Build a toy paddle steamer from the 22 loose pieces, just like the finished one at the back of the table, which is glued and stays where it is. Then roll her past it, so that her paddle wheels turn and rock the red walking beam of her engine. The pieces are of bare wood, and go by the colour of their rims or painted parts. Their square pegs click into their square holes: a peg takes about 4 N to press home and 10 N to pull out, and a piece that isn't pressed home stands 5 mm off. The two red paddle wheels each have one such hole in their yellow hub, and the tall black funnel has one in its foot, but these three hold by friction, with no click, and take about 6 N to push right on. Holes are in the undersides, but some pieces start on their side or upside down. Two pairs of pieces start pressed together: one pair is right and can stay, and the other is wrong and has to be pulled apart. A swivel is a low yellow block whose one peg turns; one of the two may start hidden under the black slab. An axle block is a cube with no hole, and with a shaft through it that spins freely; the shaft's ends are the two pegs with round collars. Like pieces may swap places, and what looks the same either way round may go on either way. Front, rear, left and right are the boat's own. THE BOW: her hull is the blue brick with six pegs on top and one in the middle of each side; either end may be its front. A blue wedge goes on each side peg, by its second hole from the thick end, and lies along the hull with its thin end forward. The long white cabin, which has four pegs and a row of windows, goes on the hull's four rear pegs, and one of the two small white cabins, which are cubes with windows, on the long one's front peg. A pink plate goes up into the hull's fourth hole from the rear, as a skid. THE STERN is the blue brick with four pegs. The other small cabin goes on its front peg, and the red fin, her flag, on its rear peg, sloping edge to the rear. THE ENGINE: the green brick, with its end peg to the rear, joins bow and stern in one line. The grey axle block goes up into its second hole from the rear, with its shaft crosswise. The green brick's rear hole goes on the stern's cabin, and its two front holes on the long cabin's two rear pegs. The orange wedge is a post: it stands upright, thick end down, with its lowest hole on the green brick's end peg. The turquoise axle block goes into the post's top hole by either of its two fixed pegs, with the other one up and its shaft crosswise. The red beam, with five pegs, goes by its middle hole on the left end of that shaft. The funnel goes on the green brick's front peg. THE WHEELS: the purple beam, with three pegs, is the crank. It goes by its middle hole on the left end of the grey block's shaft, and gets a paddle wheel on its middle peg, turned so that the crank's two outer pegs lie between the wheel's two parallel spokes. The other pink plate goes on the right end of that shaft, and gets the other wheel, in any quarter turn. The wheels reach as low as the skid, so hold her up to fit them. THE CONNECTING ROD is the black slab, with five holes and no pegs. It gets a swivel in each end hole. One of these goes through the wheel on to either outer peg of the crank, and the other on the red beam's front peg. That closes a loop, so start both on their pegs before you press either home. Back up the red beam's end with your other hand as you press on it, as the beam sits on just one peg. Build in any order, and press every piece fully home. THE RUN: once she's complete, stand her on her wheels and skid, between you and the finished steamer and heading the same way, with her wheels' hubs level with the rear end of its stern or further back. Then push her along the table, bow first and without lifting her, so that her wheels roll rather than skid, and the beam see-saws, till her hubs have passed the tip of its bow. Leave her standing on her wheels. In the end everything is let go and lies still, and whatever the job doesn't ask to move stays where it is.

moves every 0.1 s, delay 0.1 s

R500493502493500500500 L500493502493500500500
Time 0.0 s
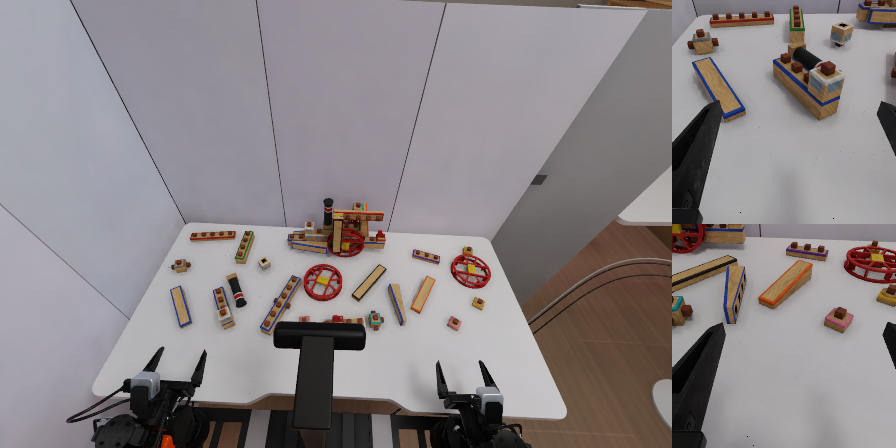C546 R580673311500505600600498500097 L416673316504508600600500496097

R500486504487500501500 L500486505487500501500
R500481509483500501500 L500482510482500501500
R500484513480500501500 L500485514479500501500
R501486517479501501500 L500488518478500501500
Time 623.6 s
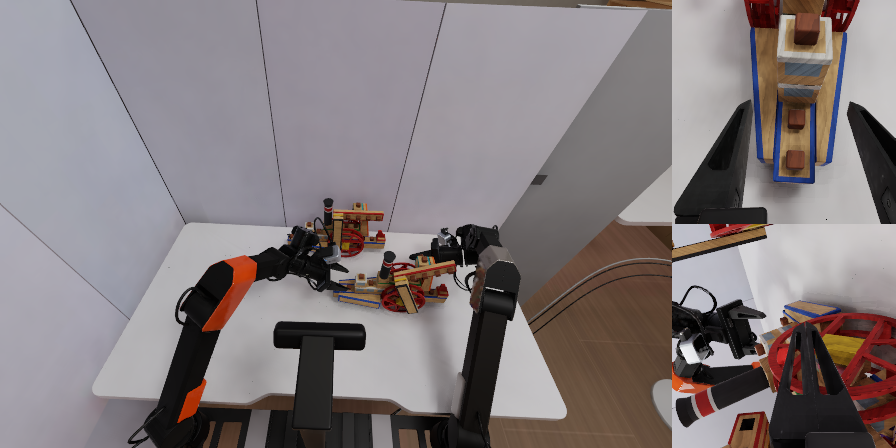C546 R565676389412541524535591477000 L517680369586551500501497400059

L510507498499503500500
L510506498
L510505498500503500500
L510504498
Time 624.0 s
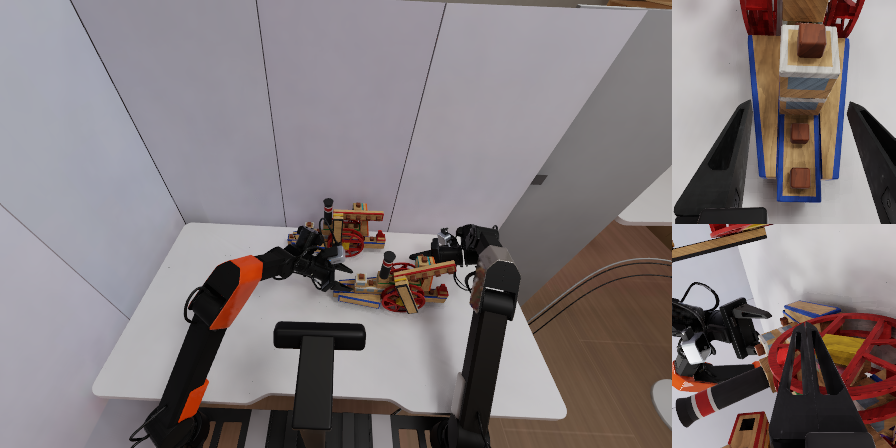C546 R565676389412541524535591477000 L520681369586551498499497400059

L506504497
L504503497
L502502498
L502502498
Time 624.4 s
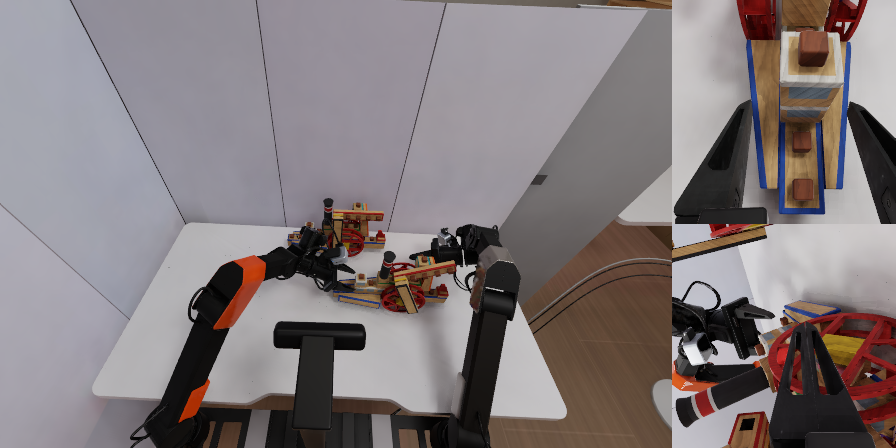C546 R565676389412540524535591477000 L521682369586551497498497400059

L502501498
L502501497
L502501498
L501500498
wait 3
L508504500
L515507500500500499500
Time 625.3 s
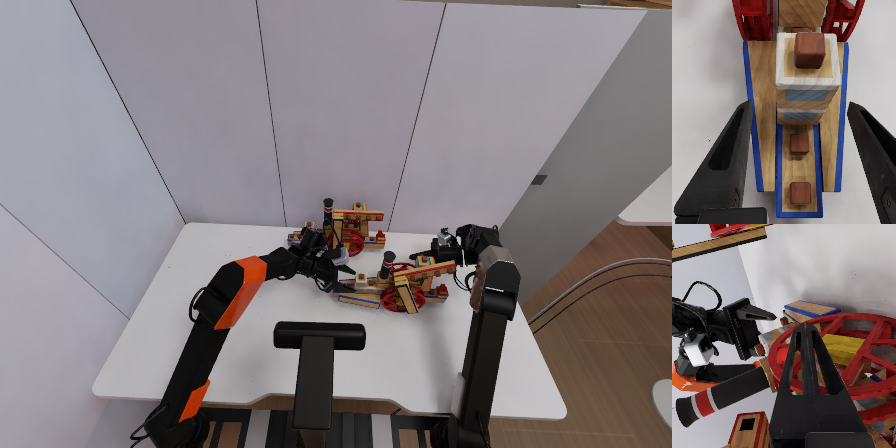C546 R565676389412540524535591477000 L522682369586551496497497400059

L516510499
L513511500
L510509501
L509506501
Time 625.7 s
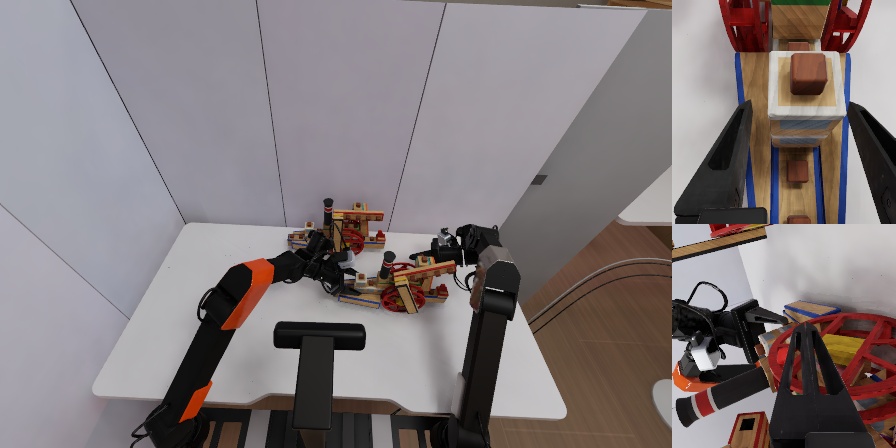C546 R565676389412540524535591477000 L527685368586550495496497400059

L508505501
L508505501
L506504502
L506504501
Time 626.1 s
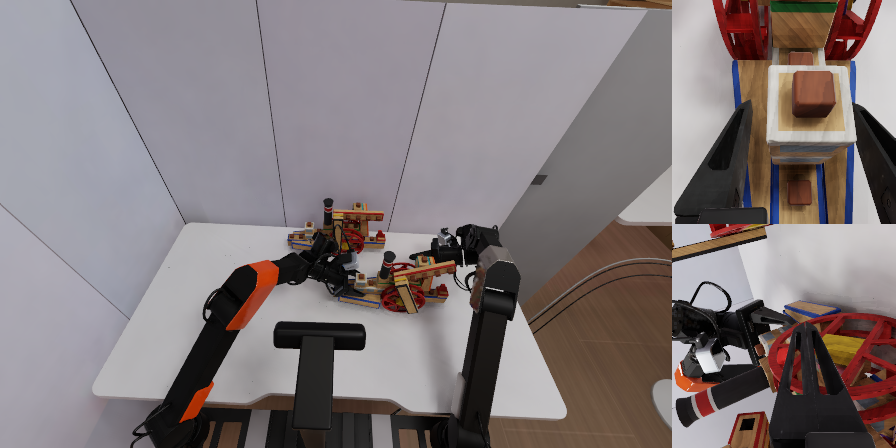C546 R565676389412540524535591477000 L530687368586550495496497400059

L506504502
L504503501500500500460
L502502501500500500460
L500501502500499500460
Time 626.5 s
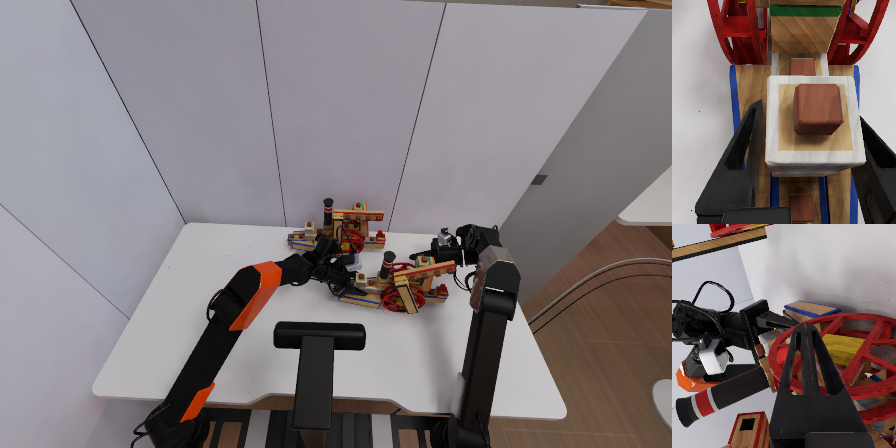C546 R565676389412540524535591477000 L531688368586550496497498400032

L500500501500499500469
L500500501500500500469
L500499500500500500469
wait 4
L499499500500500498490
L498498500500500496490
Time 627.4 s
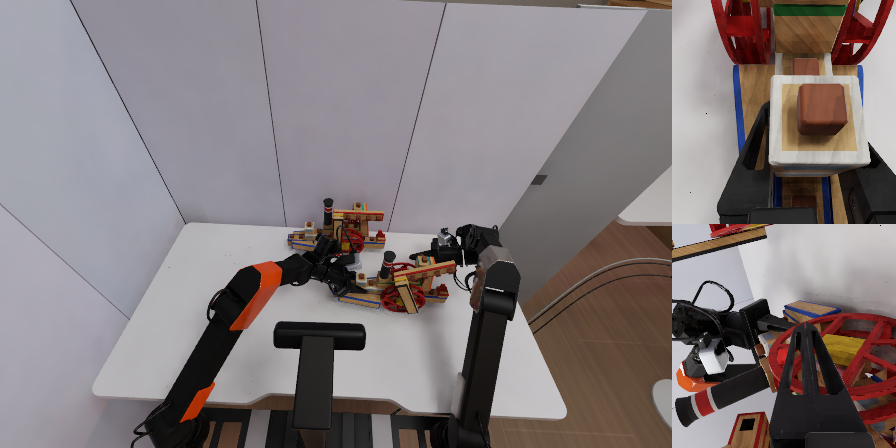C546 R565676389412540524535591477000 L531688368587550496497498400032

L498498500500500496490
L498497498499501497490
L498499497499503498490
L498498495499504499490
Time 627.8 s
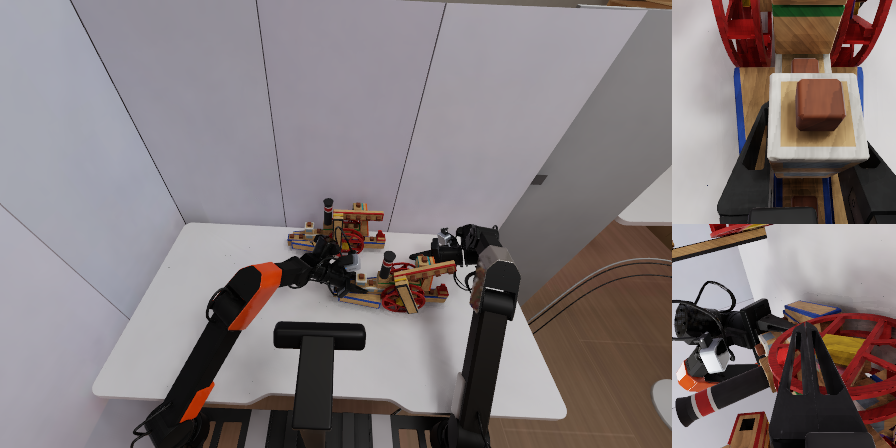C546 R565676389412540524535591477000 L531688368588547496496499400032

L499498494498506499490
L499499493498506499490
L499499493499507499490
L500499492499508500490
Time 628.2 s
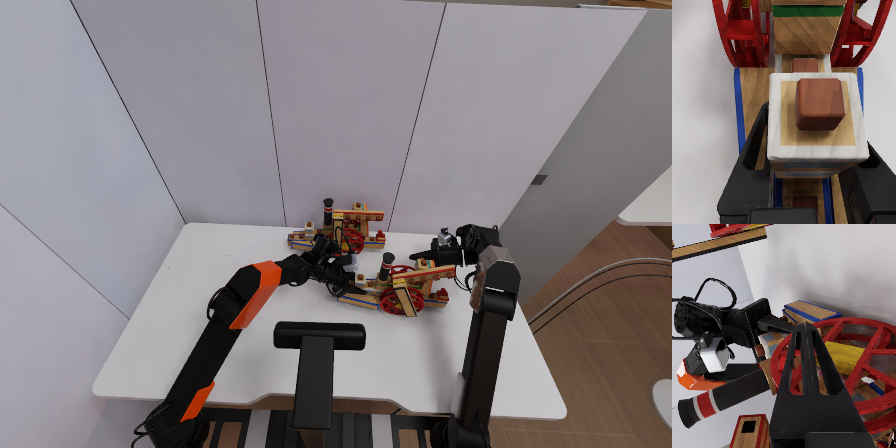C546 R565676389412540524535591477000 L531688367588547490490499401032

R498503493500498500500 L500499490498508500490
R497507486500496500500 L501500490498508499490
R496509481499496500500 L500500490498509499490
R496508481499496500500 L500500490498508500490
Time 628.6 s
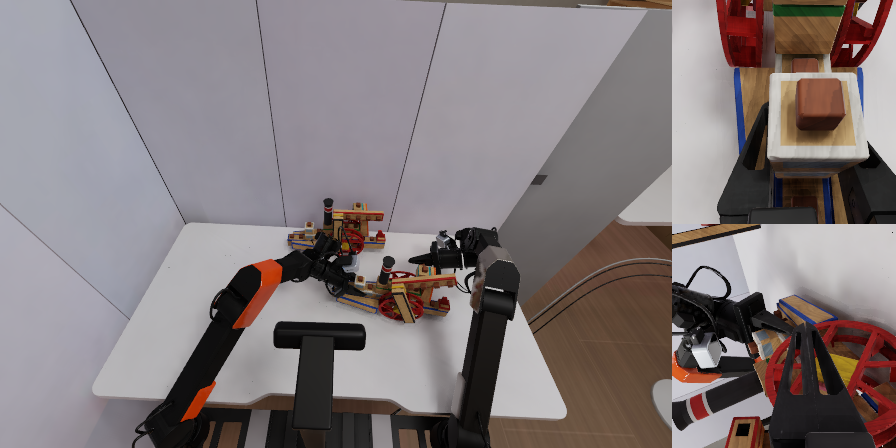C546 R564678386411540521536591478000 L531687365587547483481498402032

R496506481500495500500 L500500491498507500490
R497506481500495500500 L500500491499507500490
R497508482499495500500 L501500491498507499490
R497508481500495500500 L501500492498505499490
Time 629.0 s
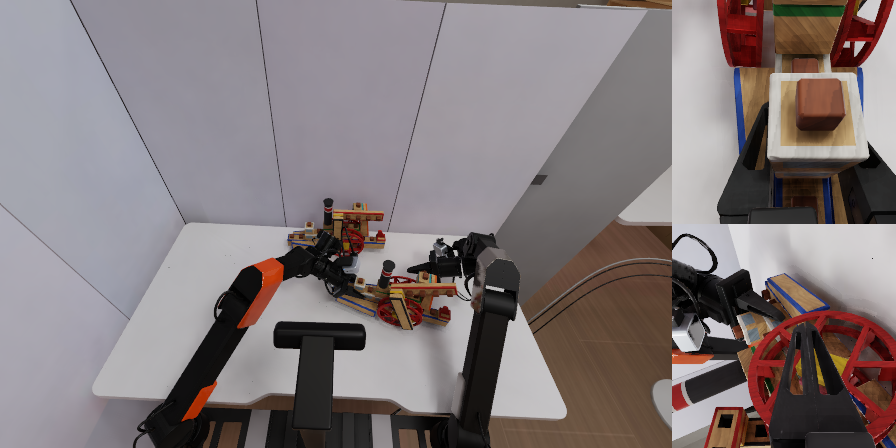C546 R563681379409540514537591482000 L530687363585547475473498404032

R497508483500496500500 L501501493498504500490
R497507485499497499500 L500500494499503501490
R498504488500497499500 L501501494499503501490
R499501493 L501501494
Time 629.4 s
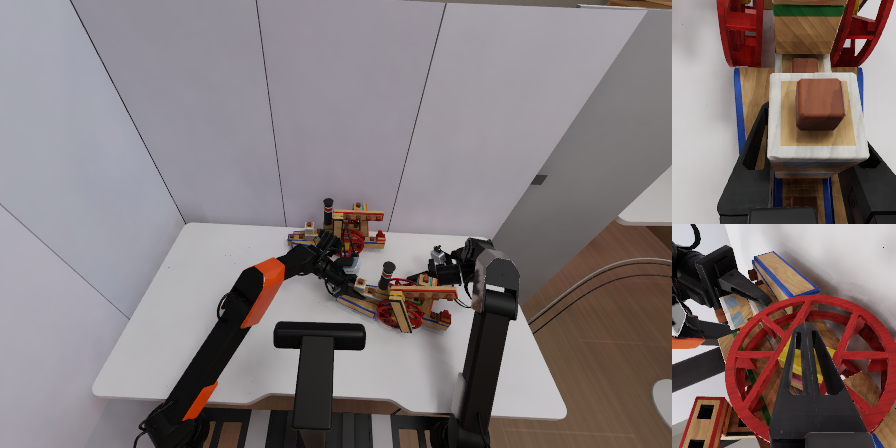C546 R561684373409540509538591483000 L530687362584547473470499405032

R499501494 L501501494498501501490
R499503493500498500500 L502501495499501502490
R499503492 L502502495
R499503492499498499500 L502503495
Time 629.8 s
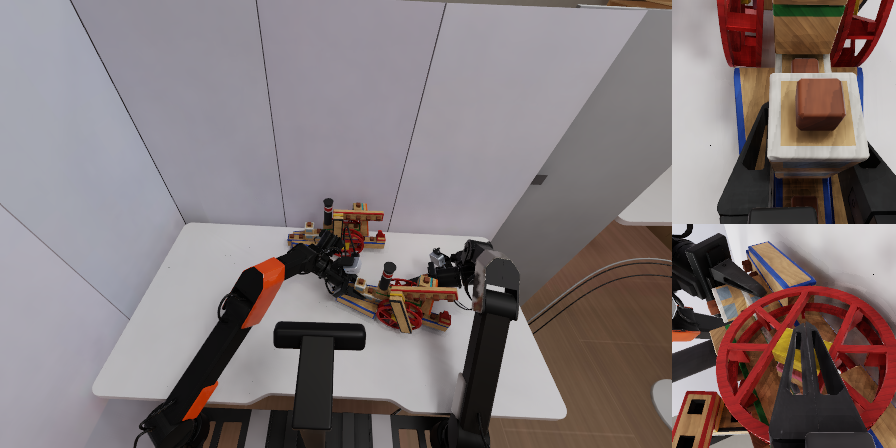C546 R561685370408539507538591484000 L531687362583549473469499405032

R499504492500498499500 L502502496499501502490
R499501495 L502502496
R499500497 L501503495
L501503496
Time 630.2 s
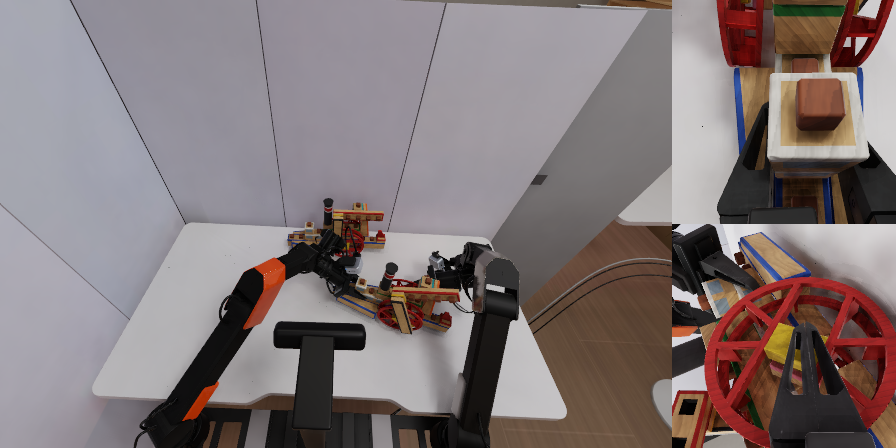C546 R561686368408540506538591484000 L531687361583549472469499405032

L500503496
L500503497
L500502497
L500502498
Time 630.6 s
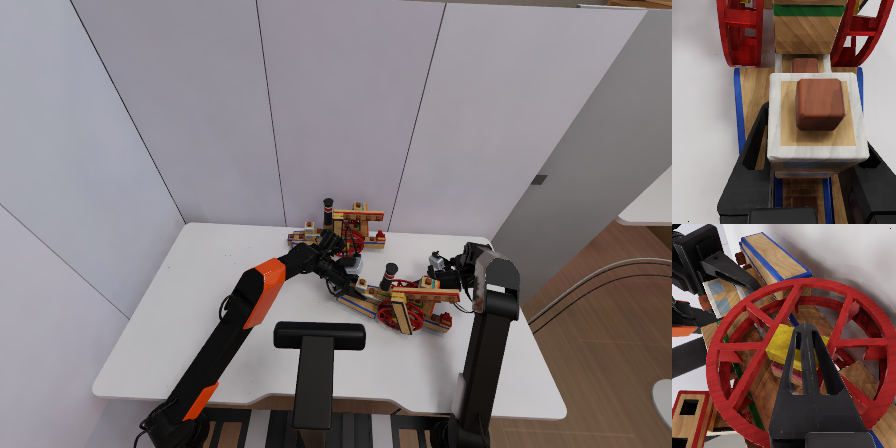C546 R561686368408540506539591484000 L531687361582549472469498405032

L500502499
L500502500
L500502501
L500502501
L500502500
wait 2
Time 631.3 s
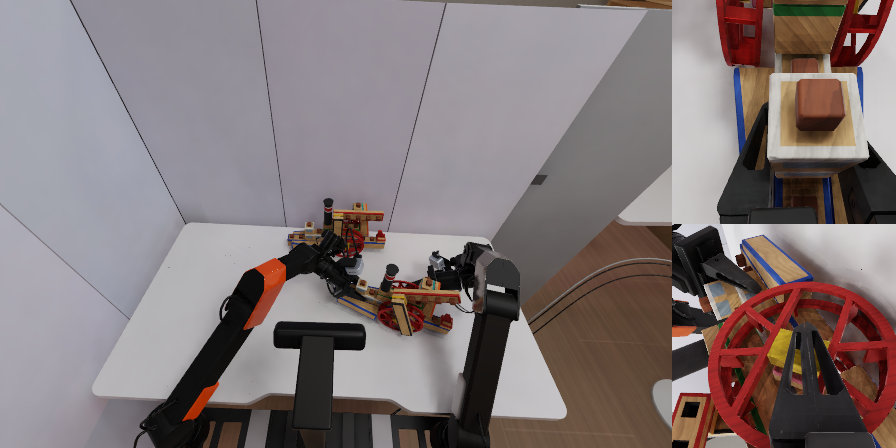C546 R561686368409540506539591485000 L531687360582549471468498405032

hold
hold
L498500501500500499490
L498500501499500497490
L497500502498500496490
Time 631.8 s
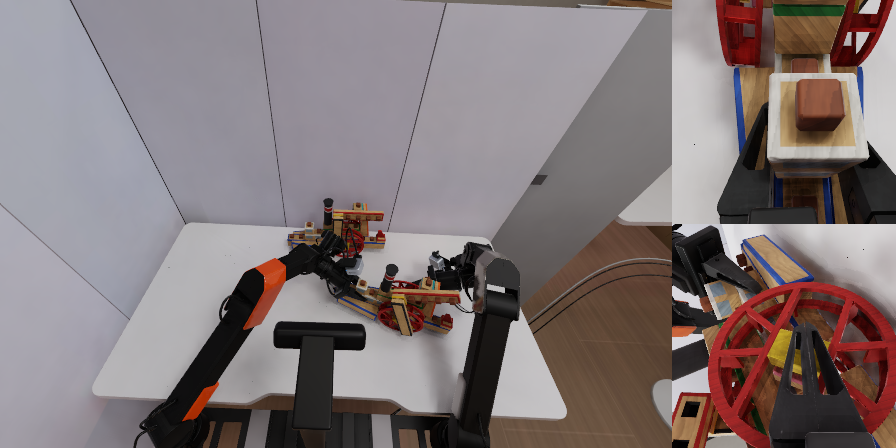C546 R561686368409540506539591485000 L531687360583548471468498405032

L496498502498500495490
L495497503498499495490
L495496504498499495490
L495497504498499497490
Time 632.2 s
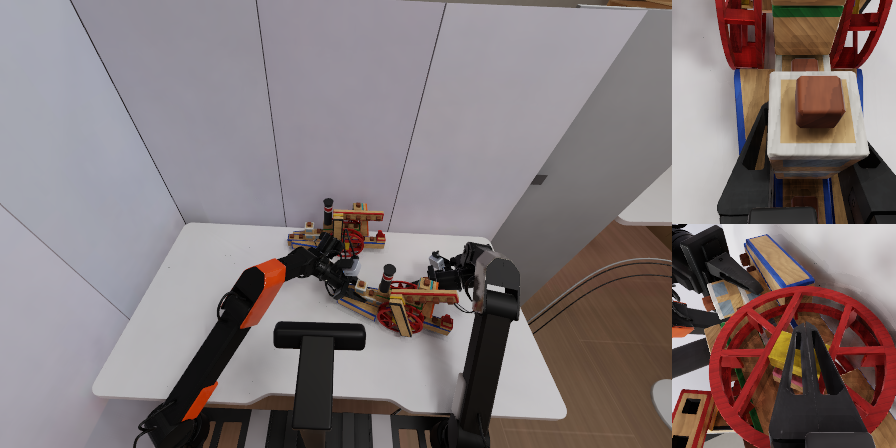C546 R561686368409540506539591485000 L531687360585544470467499406032

L496497504
L496497504
L496497504
L496497504
L497497504
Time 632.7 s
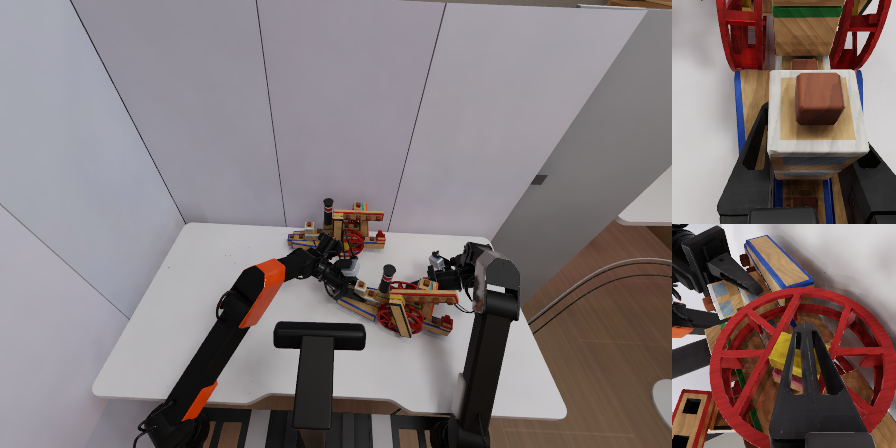C546 R561686368409540506539591485000 L531687359585542469467499406032

L498498504
L498498503
L499498503
L499498503
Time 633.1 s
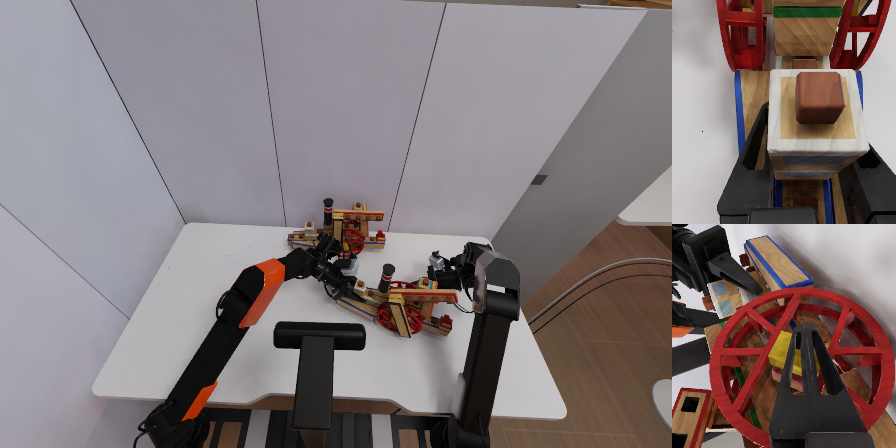C546 R561686368409540506539591485000 L530687360585542469467497406032

L499498503
L499498503
L499498503
L499498503
L500498503
L500499502
hold
L501499501
hold
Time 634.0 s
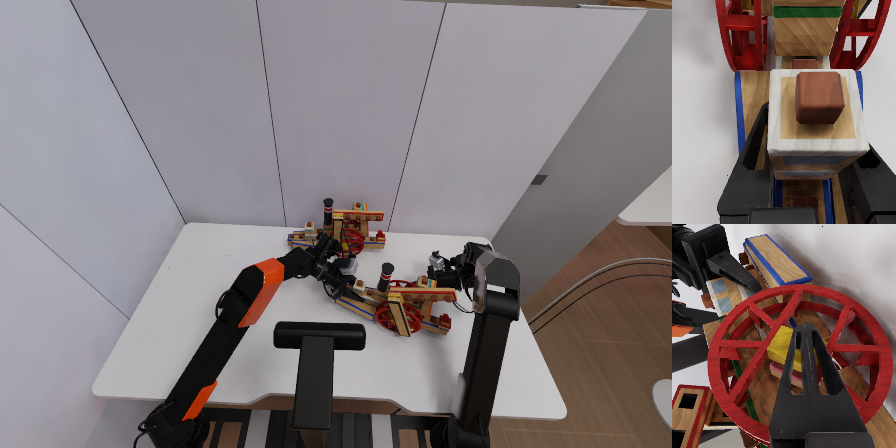C546 R561686368409540506539591485000 L530687360586542469467497406032

R498501498
R497501496499499500500
R496500494
R495499493
R494499493499500500500
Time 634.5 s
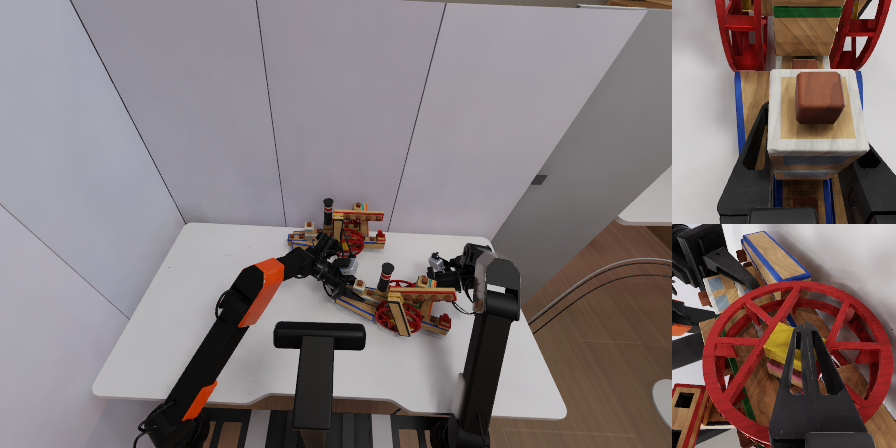C546 R560686367409540505539591485000 L530687360586542469467497406032

R494499494
R496499495
R497498496
R498498497499500500500 L500499502
